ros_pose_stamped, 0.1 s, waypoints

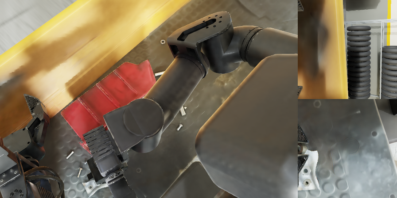R 253 150 45, 2 10 -99, 25 96 10, 17. L 485 225 270, 95 -16 -28, -16 -99 2, 103. Camera 117 129 789, 29 -27 -92, -67 -74 0
right_pose: {position: {x: 0.2533, y: 0.1503, z: 0.0448}, orientation: {x: 0.124, y: 0.991, z: 0.051, w: 0.004}}
right_gripper: {position: 0.0170}
left_pose: {position: {x: 0.4846, y: 0.2251, z: 0.2702}, orientation: {x: 0.797, y: -0.059, z: 0.599, w: 0.055}}
left_gripper: {position: 0.1030}

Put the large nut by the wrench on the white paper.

right_pose: {position: {x: 0.2543, y: 0.1651, z: 0.0318}, orientation: {x: 0.126, y: 0.991, z: 0.050, w: 0.006}}
right_gripper: {position: 0.0028}
